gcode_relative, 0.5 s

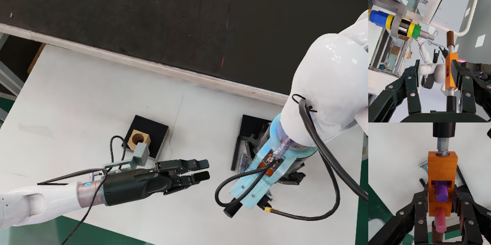R 385 -137 306, -2 -6 -100, 51 86 -7, 32. L 378 -16 233, 40 -92 0, 33 15 93, 46. Camera 232 5 931, 34 7 -94, 20 -98 0

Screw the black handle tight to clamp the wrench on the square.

T1 G91 G1 X33.3 Y-25.2 Z-13.2 A-0.7 B-4.0 C-18.1 S0.0
T2 G91 G1 X5.4 Y-11.9 Z0.6 A-8.3 B18.4 C-1.3 S44.7
